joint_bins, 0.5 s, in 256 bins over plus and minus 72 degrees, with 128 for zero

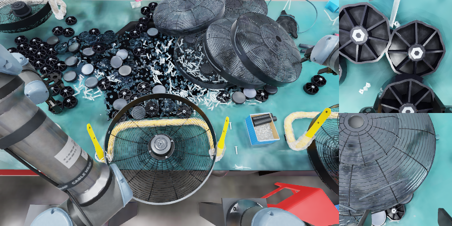R joints -112 -108 -103 -41 104 9, 572 -583 238, 36 11 -93, -44 -86 -27, 87. L joints -49 -123 -112 -35 96 86, 487 559 24, -7 7 -99, -71 -71 0, 64. Camera 86 -5 819, 42 0 -91, 0 -100 0

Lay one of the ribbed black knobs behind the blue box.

135 142 112 141 137 151 255 123 144 137 100 126 126 71
